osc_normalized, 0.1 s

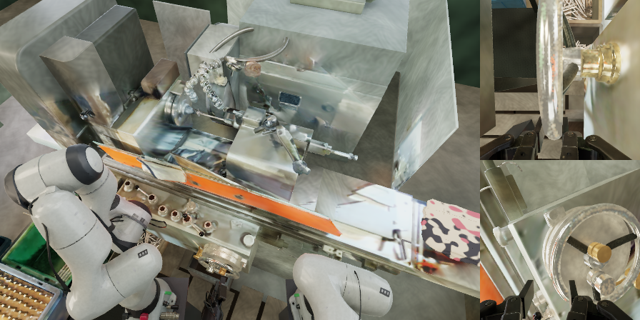R 69 54 -17, 95 -14 -29, -20 45 -87, 44. L 281 481 -49, 5 13 -99, 94 -34 0, 23. Camera -146 -50 1169, 57 2 -82, 2 -100 -2

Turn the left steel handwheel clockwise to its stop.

[0.000, 0.000, 0.000, 0.000, 0.000, 0.000, 0.00, -0.002, -0.013, -0.011, -0.005, 0.004, 0.004, 0.70]
